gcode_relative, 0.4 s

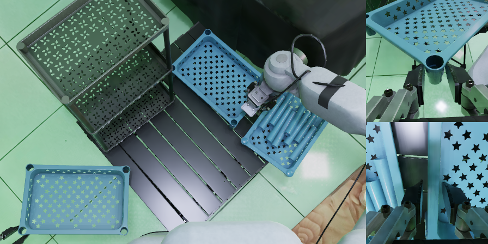R 468 -169 62, 5 9 -99, 69 72 10, 26. L 94 458 191, 53 -55 -64, -71 -70 1, 24. Camera 103 47 1340, 24 0 -97, -1 -100 0

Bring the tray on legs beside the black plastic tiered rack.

T1 G91 G1 X-0.3 Y0.3 Z0.6 A0.3 B0.1 C0.0 S0.0
T2 G91 G1 X0.0 Y0.0 Z0.0 A0.0 B0.0 C0.0 S0.0
